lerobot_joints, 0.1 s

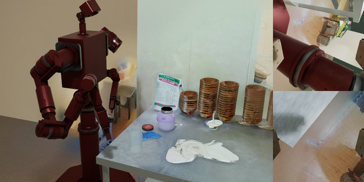R joints 131 -56 -89 -115 46 136 -18, 341 -422 147, 26 1 -97, 59 -79 15, 74. L joints 126 89 -73 -119 -49 61 -21, 100 150 8, 22 -83 -51, 30 -44 85, 74. Camera 955 -1677 881, -32 88 -34, 94 34 0
{"right_j1.pos": 131.0, "right_j2.pos": -56.3, "right_j3.pos": -88.8, "right_j4.pos": -115.5, "right_j5.pos": 46.1, "right_j6.pos": 136.4, "right_j7.pos": -17.9, "right_grip.pos": 100, "left_j1.pos": 126.1, "left_j2.pos": 89.1, "left_j3.pos": -72.6, "left_j4.pos": -119.2, "left_j5.pos": -48.7, "left_j6.pos": 60.9, "left_j7.pos": -21.4, "left_grip.pos": 100}

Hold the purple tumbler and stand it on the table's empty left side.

{"right_j1.pos": 131.0, "right_j2.pos": -56.3, "right_j3.pos": -88.8, "right_j4.pos": -115.5, "right_j5.pos": 46.1, "right_j6.pos": 136.4, "right_j7.pos": -17.9, "right_grip.pos": 100, "left_j1.pos": 117.6, "left_j2.pos": 92.3, "left_j3.pos": -68.2, "left_j4.pos": -119.2, "left_j5.pos": -40.1, "left_j6.pos": 62.4, "left_j7.pos": -21.3, "left_grip.pos": 100}
